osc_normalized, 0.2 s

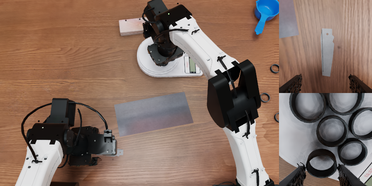R 431 -34 57, 5 2 -100, 45 -89 0, 31. L 141 178 71, 0 -39 -92, -100 1 -1, 50. Camera 21 46 901, 33 1 -94, -2 -100 -1

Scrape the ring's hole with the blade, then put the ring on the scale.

[0.000, 0.000, 0.000, 0.000, 0.000, 0.000, 0.01, -0.001, -0.003, 0.000, -0.005, 0.000, -0.002, -0.12]
